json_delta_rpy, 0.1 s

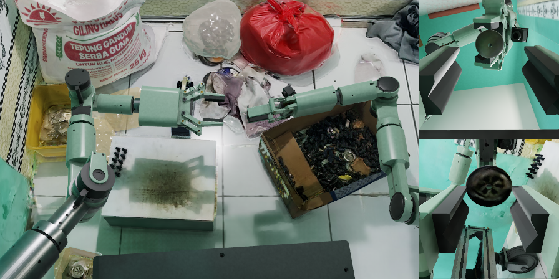R 516 -100 319, -13 99 -9, 18 -6 -98, 34. L 534 -22 319, -13 -99 0, 98 -13 17, 50. Camera 13 37 1355, 40 -2 -92, -6 -100 0

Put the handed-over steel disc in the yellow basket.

{"right": {"position": {"x": 0.7, "y": 4.1, "z": -0.1}, "rotation": {"roll": 0.3, "pitch": 0.2, "yaw": 0.0}, "grip": 0.40}, "left": {"position": {"x": 0.6, "y": 0.7, "z": 1.8}, "grip": 0.69}}
